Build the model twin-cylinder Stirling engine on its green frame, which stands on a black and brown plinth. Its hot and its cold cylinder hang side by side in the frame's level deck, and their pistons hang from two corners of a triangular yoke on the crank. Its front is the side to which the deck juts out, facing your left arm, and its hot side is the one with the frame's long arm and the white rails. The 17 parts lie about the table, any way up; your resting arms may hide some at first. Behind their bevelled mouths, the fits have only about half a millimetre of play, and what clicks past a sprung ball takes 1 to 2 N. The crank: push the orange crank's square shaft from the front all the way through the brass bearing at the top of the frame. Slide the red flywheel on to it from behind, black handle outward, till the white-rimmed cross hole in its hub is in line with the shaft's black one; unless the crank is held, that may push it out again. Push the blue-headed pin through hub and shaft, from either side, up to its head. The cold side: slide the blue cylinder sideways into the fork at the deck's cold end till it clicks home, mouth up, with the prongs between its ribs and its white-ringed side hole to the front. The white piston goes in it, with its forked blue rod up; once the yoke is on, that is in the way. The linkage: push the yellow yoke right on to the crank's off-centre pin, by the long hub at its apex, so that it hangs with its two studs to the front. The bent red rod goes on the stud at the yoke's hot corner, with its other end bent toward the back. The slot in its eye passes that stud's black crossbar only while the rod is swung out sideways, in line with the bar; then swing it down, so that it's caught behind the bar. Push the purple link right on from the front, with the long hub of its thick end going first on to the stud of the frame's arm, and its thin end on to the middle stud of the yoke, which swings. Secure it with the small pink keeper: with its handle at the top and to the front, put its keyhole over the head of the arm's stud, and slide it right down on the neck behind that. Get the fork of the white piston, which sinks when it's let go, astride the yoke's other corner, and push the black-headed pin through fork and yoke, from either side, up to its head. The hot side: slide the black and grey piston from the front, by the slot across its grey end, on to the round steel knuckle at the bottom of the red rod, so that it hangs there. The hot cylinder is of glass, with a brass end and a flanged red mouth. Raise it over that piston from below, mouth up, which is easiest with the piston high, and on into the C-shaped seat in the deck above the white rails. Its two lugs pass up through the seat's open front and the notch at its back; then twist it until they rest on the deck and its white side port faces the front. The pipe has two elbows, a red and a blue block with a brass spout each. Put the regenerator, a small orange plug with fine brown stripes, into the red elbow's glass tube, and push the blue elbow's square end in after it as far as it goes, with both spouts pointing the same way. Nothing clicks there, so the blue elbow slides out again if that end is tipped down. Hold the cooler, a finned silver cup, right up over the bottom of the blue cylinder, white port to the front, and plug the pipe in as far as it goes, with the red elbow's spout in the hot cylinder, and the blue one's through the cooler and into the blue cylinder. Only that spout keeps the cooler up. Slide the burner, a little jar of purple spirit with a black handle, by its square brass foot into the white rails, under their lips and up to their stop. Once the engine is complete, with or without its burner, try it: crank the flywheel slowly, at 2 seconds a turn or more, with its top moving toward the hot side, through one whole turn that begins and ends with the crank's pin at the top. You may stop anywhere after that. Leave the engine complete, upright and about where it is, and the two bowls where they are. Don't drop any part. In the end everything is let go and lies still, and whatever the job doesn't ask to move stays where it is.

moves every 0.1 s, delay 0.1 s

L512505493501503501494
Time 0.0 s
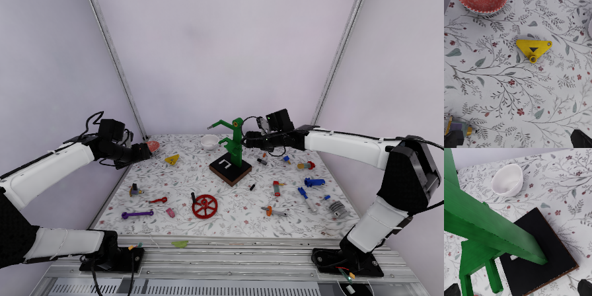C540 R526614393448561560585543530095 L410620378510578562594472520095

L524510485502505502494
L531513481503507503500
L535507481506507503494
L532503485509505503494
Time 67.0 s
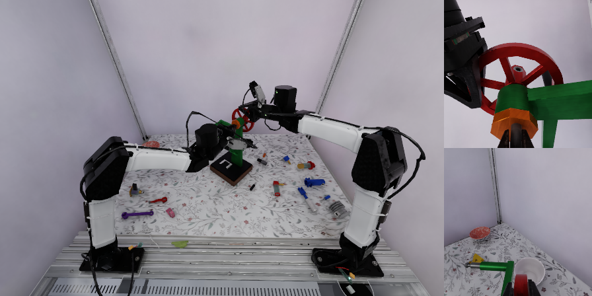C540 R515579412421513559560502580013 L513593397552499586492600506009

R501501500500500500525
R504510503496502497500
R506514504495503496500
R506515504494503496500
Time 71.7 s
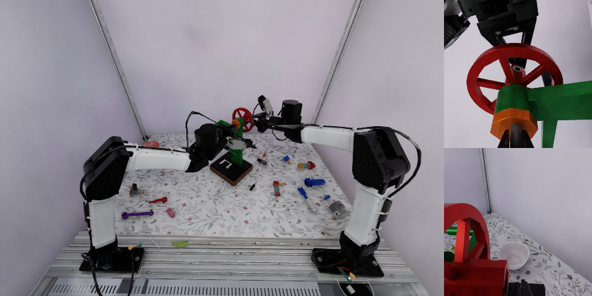C540 R527595417422514561562499579001 L513593397552499585493600506009

R497490493 L502500502
R496488492 L502500502
R495487490 L502500501
R494484488 L503500501
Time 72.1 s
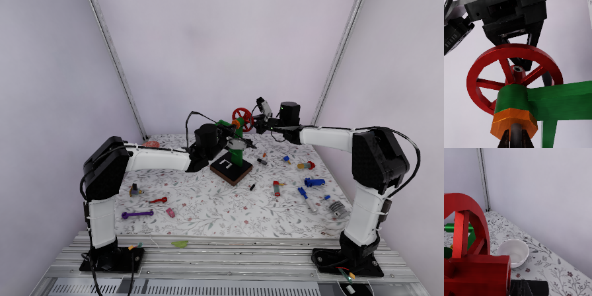C540 R526597417424516563563499577001 L513593397552499585493600506009

R496483489502500502500 L502500501
R497482491503500502500 L502500501
R499481493503500502500 L503500501
R499481493503500502500 L503500501
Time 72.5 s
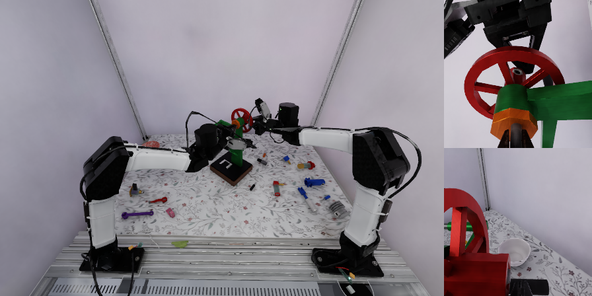C540 R525598416424516563564499577001 L513594397552499585493600506009

R499481493503500502500 L502500501
R499481493503500502500 L503499501
R499482493503499502500 L503500501
R498487494 L503500501
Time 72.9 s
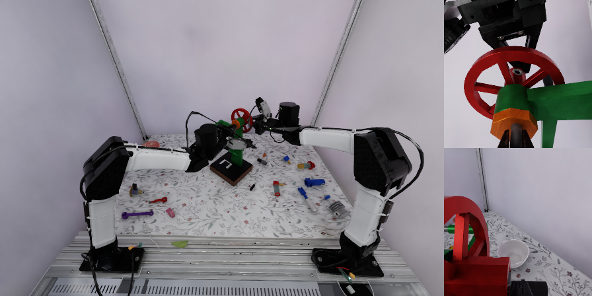C540 R525595415425515564565498576001 L513594397552499585493600506009

R498495496 L503500501
R497501498 L502499501
R496503498 L502500501
R497503498 L502499501
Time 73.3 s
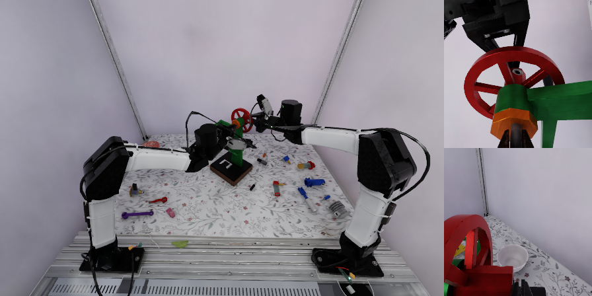C540 R525592414425513565565497576001 L513594397552499585493600506009

R497503498 L502500501
R497503498 L503500501
R497503498 L503499501
R497502498 L502500501
R497503499 L502500501
R497503499 L503500501
R497502499 L503500501
R506502502 L502499501
R515501505 L502499501
R524507500495503500505 L503499501
R533514495491510501505 L503500501
R541521489486518501505 L503500501
